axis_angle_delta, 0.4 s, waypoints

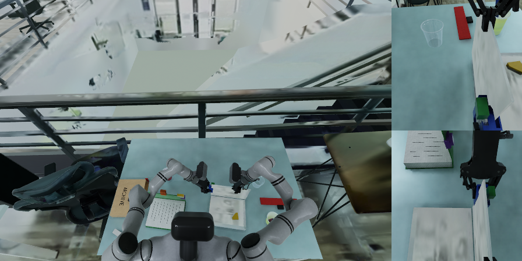R 334 -225 198, 4 30 -95, 99 -12 1, 3. L 358 -90 126, -7 -59 -80, -99 12 0, 22. Camera -72 -48 1233, 62 4 -78, 2 -100 -3

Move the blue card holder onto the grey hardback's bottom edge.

right position: 0.0 0.3 0.0; rotation: 0.95 -0.08 0.29 0.5; gripper: 0.0
left position: -0.2 -1.0 0.2; rotation: -0.80 0.50 -0.33 0.3; gripper: 0.0
